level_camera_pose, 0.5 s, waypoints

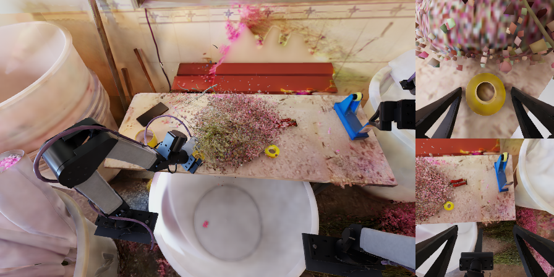R 453 410 304, 8 88 48, 99 -1 -14, 90. L -99 711 387, 51 76 41, 63 0 -78, 81. Camera 725, -6 83 56, 100 7 0
R613603326508588548599499486090 L475678347551576541563500422081

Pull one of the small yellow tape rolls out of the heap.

L468679340546581536563499422046
